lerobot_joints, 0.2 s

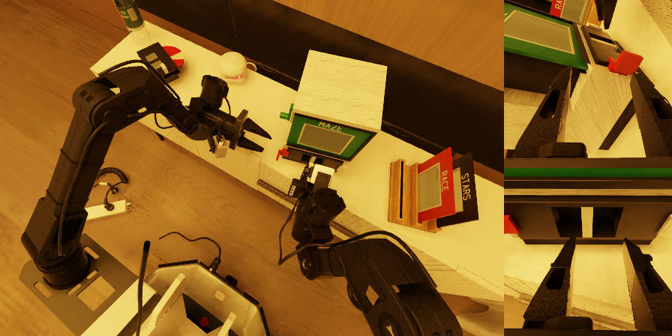R joints 39 122 -54 -74 -26 -9, 459 -50 345, 89 24 -38, 26 -97 0, 36. L joints -9 118 -71 -38 -70 108, 449 104 375, 15 -98 -13, -35 7 -93, 46. Camera 183 -33 919, 32 21 -92, 54 -84 0
{"right_j1.pos": 39.2, "right_j2.pos": 122.2, "right_j3.pos": -53.7, "right_j4.pos": -73.9, "right_j5.pos": -25.7, "right_j6.pos": -8.6, "right_grip.pos": 35, "left_j1.pos": -9.3, "left_j2.pos": 118.3, "left_j3.pos": -70.6, "left_j4.pos": -38.0, "left_j5.pos": -69.6, "left_j6.pos": 107.8, "left_grip.pos": 45}

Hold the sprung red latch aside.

{"right_j1.pos": 39.2, "right_j2.pos": 122.5, "right_j3.pos": -53.5, "right_j4.pos": -72.4, "right_j5.pos": -26.1, "right_j6.pos": -8.3, "right_grip.pos": 35, "left_j1.pos": -9.2, "left_j2.pos": 120.8, "left_j3.pos": -71.9, "left_j4.pos": -38.6, "left_j5.pos": -70.1, "left_j6.pos": 113.2, "left_grip.pos": 46}
